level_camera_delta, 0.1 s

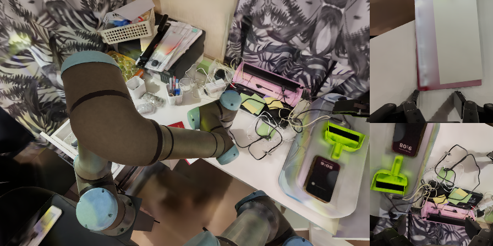R 457 457 290, 9 87 48, -97 -3 24, 87. L 158 863 411, -1 100 0, -56 -1 83, 54. Camera 873, 0 87 50, 100 0 0

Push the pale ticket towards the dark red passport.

L499499496500503499499
